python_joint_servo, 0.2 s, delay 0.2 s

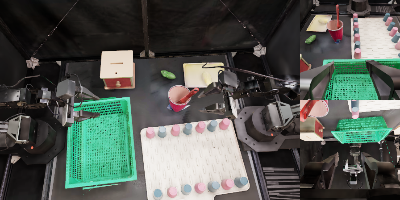R joints -3 -49 51 -1 30 1, 22 -176 266, 5 85 -53, -100 6 1, 46. L joints 5 -51 54 -1 29 1, 32 181 263, 6 -84 -54, -100 -6 -1, 52. Camera -305 1 968, 45 0 -90, -5 -100 -2
right.servo_j([-0.046, -0.862, 0.899, -0.016, 0.527, 0.023])
right.gripper.move(0.046)
left.servo_j([0.089, -0.888, 0.935, -0.015, 0.504, 0.020])
left.gripper.move(0.052)

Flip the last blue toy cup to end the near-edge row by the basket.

right.servo_j([-0.103, -0.873, 0.933, 0.005, 0.508, -0.009])
left.gripper.move(0.053)
